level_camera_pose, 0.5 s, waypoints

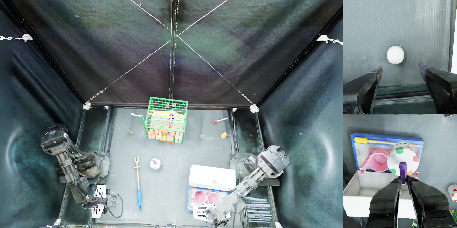R 185 1000 -9, 0 100 1, -100 0 -1, 4. L -320 1165 31, 28 96 -1, -2 -1 -100, 58. Camera 1234, 2 90 44, 100 -2 0
R546750248500600501400500499004 L420791258528596499498499400058

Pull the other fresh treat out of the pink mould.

R532753242500600501401500488000 L421800260527596500499501400058
